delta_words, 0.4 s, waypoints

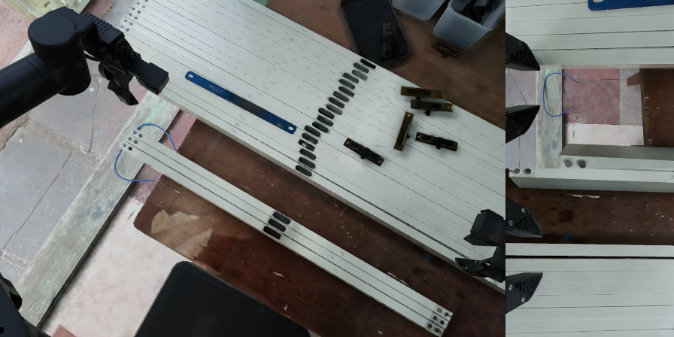R 456 836 34, -15 98 9, 50 0 86, 45. L -283 884 417, 1 100 0, -50 1 -86, 44. Camera 934, 0 97 24, 100 0 0

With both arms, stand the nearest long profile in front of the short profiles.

R right 0 tipaway 0 close 1 L left 3 down 11 near 4 tipaway 0 open 1
